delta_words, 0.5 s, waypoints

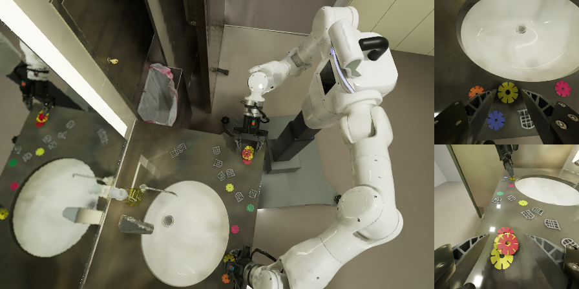R 132 1026 307, -9 57 -82, -99 0 10, 58. L 53 1047 -126, -40 91 13, 26 -2 96, 50. Camera 1071, 0 95 31, 100 0 0

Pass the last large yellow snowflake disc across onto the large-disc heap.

R right 0 L left 3 down 14 near 3 tipaway 0 open 1
